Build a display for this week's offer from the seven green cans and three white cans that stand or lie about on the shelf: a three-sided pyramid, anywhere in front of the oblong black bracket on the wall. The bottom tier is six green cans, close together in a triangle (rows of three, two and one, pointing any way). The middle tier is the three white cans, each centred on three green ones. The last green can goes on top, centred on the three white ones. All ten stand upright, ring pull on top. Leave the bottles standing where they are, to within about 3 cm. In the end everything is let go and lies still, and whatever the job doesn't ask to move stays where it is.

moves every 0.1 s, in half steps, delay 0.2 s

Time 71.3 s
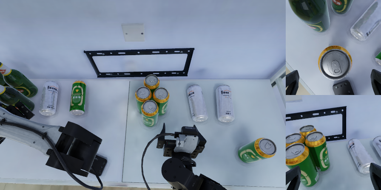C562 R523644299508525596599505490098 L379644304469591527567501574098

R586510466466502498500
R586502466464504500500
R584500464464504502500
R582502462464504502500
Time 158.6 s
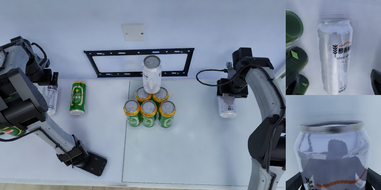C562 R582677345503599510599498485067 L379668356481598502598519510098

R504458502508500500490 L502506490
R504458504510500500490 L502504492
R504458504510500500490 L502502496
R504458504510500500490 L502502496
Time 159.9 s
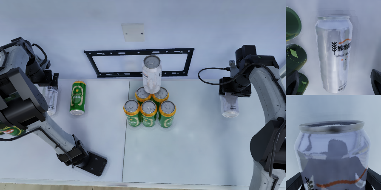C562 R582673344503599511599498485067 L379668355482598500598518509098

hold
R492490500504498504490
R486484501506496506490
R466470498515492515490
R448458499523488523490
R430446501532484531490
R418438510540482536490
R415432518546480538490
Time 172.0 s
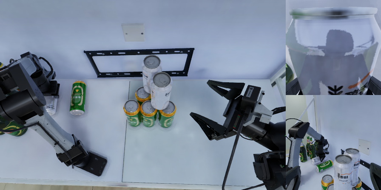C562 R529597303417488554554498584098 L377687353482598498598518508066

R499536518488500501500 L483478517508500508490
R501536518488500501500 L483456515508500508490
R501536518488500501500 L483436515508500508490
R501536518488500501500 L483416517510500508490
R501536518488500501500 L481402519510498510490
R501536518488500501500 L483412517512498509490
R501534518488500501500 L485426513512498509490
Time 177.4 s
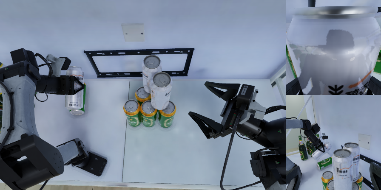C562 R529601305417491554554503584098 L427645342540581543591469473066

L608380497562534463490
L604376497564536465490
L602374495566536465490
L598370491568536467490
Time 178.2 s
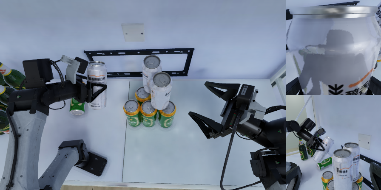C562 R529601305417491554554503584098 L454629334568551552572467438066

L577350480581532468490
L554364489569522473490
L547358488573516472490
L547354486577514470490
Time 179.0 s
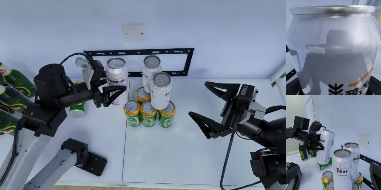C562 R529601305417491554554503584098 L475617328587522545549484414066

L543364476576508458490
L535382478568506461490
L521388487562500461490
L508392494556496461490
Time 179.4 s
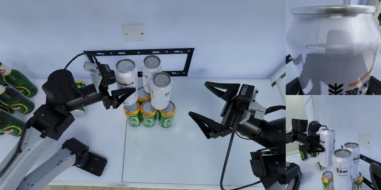C562 R529601305417491554554503584098 L482615326590512542542494410066

L500392496552496463490
L496390494548496464490
L498386490546500466490
L497382486546500466490
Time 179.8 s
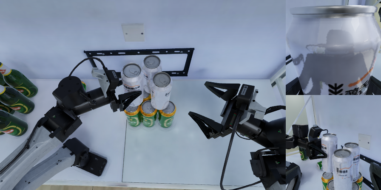C562 R529601305417491554554503584098 L486620327590508543543497410066

L497384486544502466490
L497388486544502466490
L497392488544500466490
L495388486542500468490
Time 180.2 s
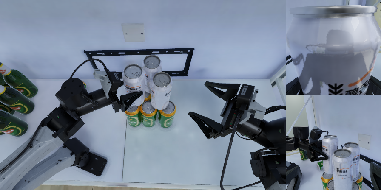C562 R529601305417491554554503584098 L487621327590507543543498410066

L493380486542502468490
L491374486544502466490
L491372486544502466490
L493374484544502466490
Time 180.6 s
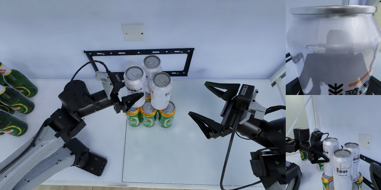C562 R529601305417491554554503584098 L487624327590507543543498410066

L493376482542502468490
L491378484542502468490
L491378484540502468490
L491378484540502468490
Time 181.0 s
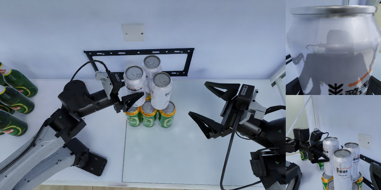C562 R529601305417491554554503584098 L487623327590506543543499410066

L495380484544502466490
L497382484548504462490
L499394486548504462490
L501400484548504462490
L501398480548506464490
L499392480548506462490
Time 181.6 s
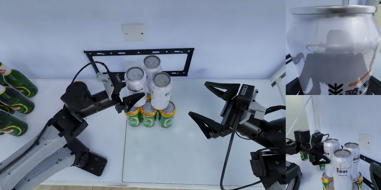C562 R529601305417491554554503584098 L488626328590504543543500410066

L495382482548504462490
L495378480546504462490
L495388480542504466490
L495396480540504468490
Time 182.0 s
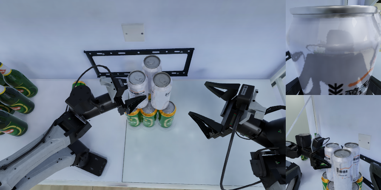C562 R529601305417491554554503584098 L489629328591502542542501409066

L497422486531502474490
L500444490523502481490
L500452492519502485490
L500452492517502485533
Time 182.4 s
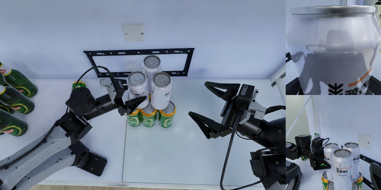C562 R529601305417491554554503584098 L489629327591499541541502409066

L500452492517502487533
L500452492517502487528
L500458494515502487500
L500458494515502487500
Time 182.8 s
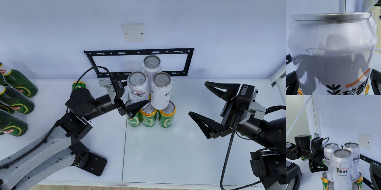C562 R529601305417491554554503584098 L490629327591498541541503409097

L500460494515502489500
L498462492513502489500
L492456490512502491500
L485446487512502491500
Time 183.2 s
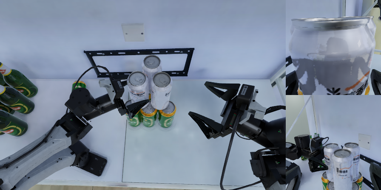C562 R529601305417491554554503584098 L490628327591496541541503409098

L471428479510502494500
L459410476508500496500
L469420477508502496500
L485448481506504498500
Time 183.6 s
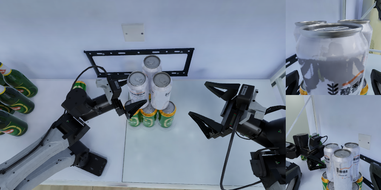C562 R529601305417491554554503584098 L487624326591496542542504409098

L497480488502506500500
L500490494
L500478494506504498500
L500470494510504496500
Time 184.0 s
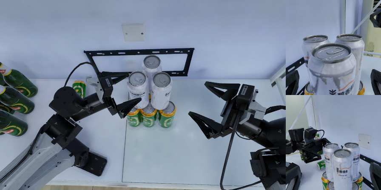C562 R529601305417491554554503584098 L484619324591495542542504409098

L500466494510502494500
L498464494512502493500
L498464494512502493500
L498464494512502493500
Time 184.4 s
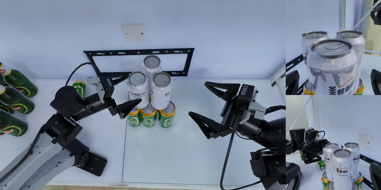C562 R529601305417491554554503584098 L484620324591497541542503409098

L498464494512502493500
L498462494512502493500
L498462494512502493500
L498464494512502493500
L498466494512502493500
L498466494512502493500
L498466496512502493500
L498466496512500493500
L498466496512500493500
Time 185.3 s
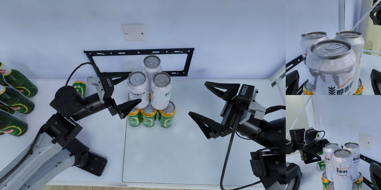C562 R529601305417491554554503584098 L484620324591497541541503409098

L498466496512500493500
L498466494510502494500
L498466494510502494500
L498466496510500494500
L498466496510500494500
L498466496510500492500
L476452491502498498500
L453440488492496502500
L442448493478492509500
L443474489467492512500
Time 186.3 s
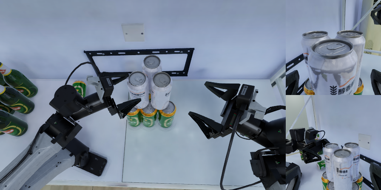C562 R529601305417491554554503584098 L482618325590499543543503410098

L452514492451494514500
L454544502441492517500
L456548508439490515500
L458546508443490513500
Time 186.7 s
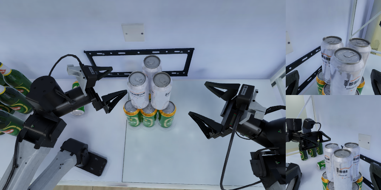C562 R529601305417491554554503584098 L472611326585509551552494415098

L458544506447490513500
L458542506451488512500
L458542508453488512500
L456540510455486514500
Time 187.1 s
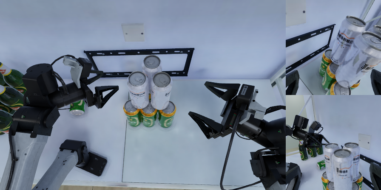C562 R529601305417491554554503584098 L463619331578532555562473427098

L453540512457484516500
L451540514459484518500
L445542517461482520500
L441544519461480522500
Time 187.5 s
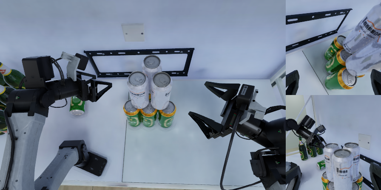C562 R529601305417491554554503584098 L456626335569551551572460443098

L435542521461480526500
L433542521461480528500
L429540521463480530500
L427542522464480532500
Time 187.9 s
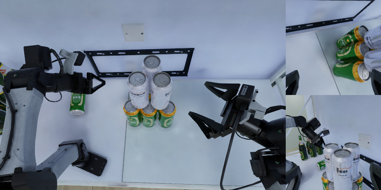C562 R529601305417491554554503584098 L446634340557570543582457462098

L425544524464480534500
L423544524464480536500
L419544524464480538500
L417546524464478538500
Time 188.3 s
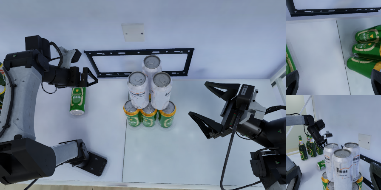C562 R529601305417491554554503584098 L436641345542585532591463479098

L439530515475484529500
L441530513475484529500
L435532517475484531500
L445526517479486527500
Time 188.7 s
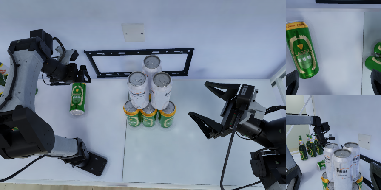C562 R529601305417491554554503584098 L426648349525595519597477491098

L443540517477486527500
L445542515479486527500
L447540519481486527500
L459540516487490521500
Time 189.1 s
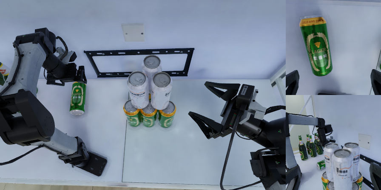C562 R529601305417491554554503584098 L418654352511599508599489497098

L471534513495492516500
L479530511498494510500
L484534505498494508500
L490534500496494506500
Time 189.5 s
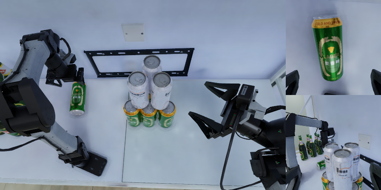C562 R529601305417491554554503584098 L413660354502600502600498501098

L490530500496494504500
L492526500496496502500
L494526500
L496528498
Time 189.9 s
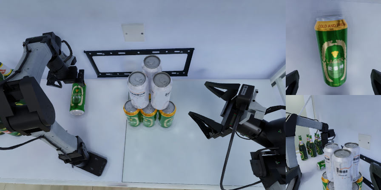C562 R529601305417491554554503584098 L412664355500600502600500501098

L496526496
L496520496
L496516496
L496512496
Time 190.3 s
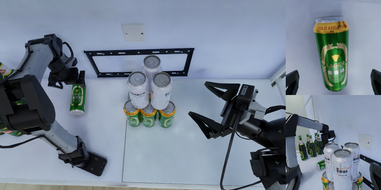C562 R529601305417491554554503584098 L412667355500600501600500501098

L496512496
L496510494
L498510494
L496510494
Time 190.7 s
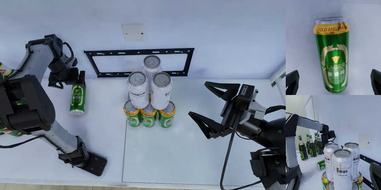C562 R529601305417491554554503584098 L412667355500600502600500502098

L498510494
L498510494
L498510494
L498510494
L496510494
L498510494
L498506496
L498504496
L498502496
L498502498
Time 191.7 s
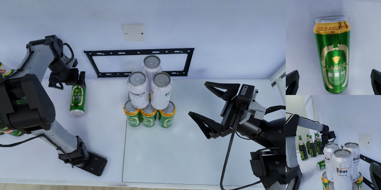C562 R529601305417491554554503584098 L412668355500600501600500502098

L498502496
L498502496
L498502498
L498502496
L498504496
L498502496
L498502498
L498502498
L496512502502496502500
L494522508506494502500
L494544506506490502500
L494560506508488502500
L494568506506490502500
L494570508506494502500
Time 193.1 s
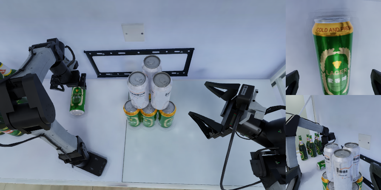C562 R529601305417491554554503584098 L412673354499600501600501504098

L495560512504496502500
L494552510
L496536506502498502500
L498526502
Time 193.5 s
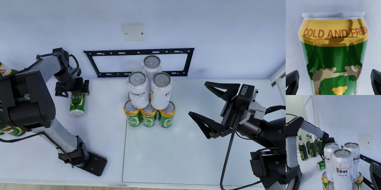C562 R529601305417491554554503584098 L412684353499600500600500506098

L498512502500498502460
L498506502500498500460
L498504500500498500460
L498502500500498500460
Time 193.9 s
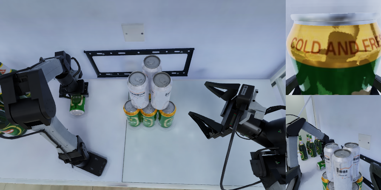C562 R529601305417491554554503584098 L412687353499600501600501507073

L498504500500498500460
L498502500500498500460
L496492504502498502490
L496482510506498502490
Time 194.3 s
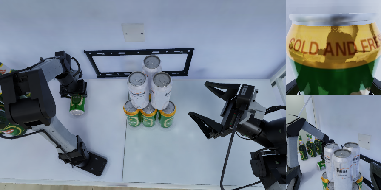C562 R529601305417491554554503584098 L412687353499600501600501507066

L496460510506498502490
L496438510506498502490
L496420508506498502490
L496406510508498502490
L496420508510498504490
L496436504508498502490
L498454502506498502490
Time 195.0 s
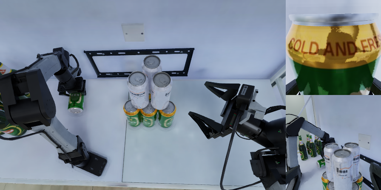C562 R529601305417491554554503584098 L412682354499600500600501507066

L498460504506500502490
L496460508508500502490
L497460512510500504490
L497460512510500504490
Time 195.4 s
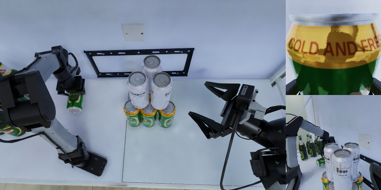C562 R529601305417491554554503584098 L412680353500600499600500507066

L495460512510500504490
L503450514514500501490
L511440513518502497490
L533410512530506491490
L553384509537508484490
L572362508547514478490
L588354504549518474490
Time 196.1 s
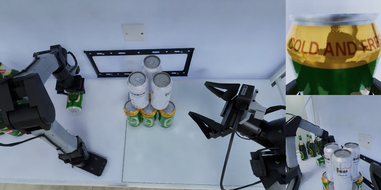C562 R529601305417491554554503584098 L413676353500600503600499507066

L592350506551520473490
L590346508553520473490
L587338512557520473490
L563372515547514478490
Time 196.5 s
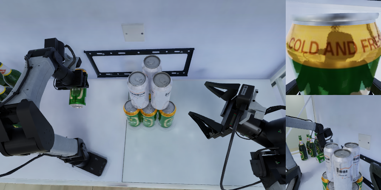C562 R529601305417491554554503584098 L424660351511597521599490497066

L565370513549514478490
L571362511551518479490
L583338510559522477490
L565354515555518479490
